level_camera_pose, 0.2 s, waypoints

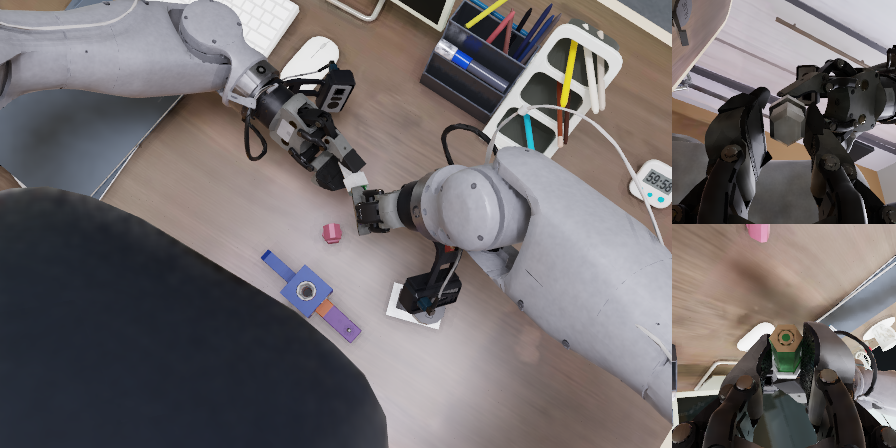R 38 760 155, -46 88 15, -87 -41 -27, 21. L 18 769 209, 76 8 -65, 33 -90 28, 23. Camera 967, 0 98 18, 100 0 0
R510690289454588515413459473021 L505692302576508435533410528023

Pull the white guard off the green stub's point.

R510690289454588515413459474046 L504692302576508435533410528000
